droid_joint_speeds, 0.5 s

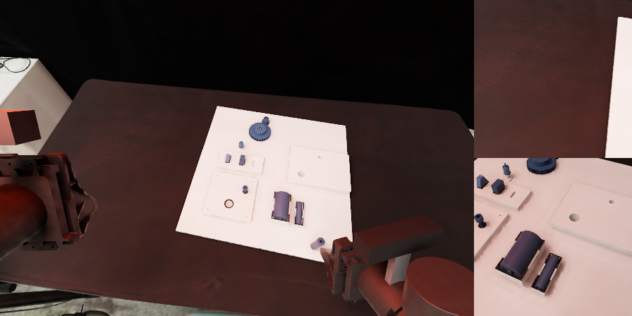R joints 23 65 33 -3 7 5, 301 -141 88, 79 21 -57, 25 -97 -1, 39. L joints 0 72 71 -41 -1 -1, 335 254 213, 74 3 -67, 3 -100 -1, 23. Camera 225 38 528, 53 0 -85, 1 -100 1

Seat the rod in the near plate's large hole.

[0.03, 0.21, -0.07, 0.19, 0.03, 0.04, 0.48, 0.00, 0.00, 0.00, 0.00, 0.00, 0.00, 0.68]
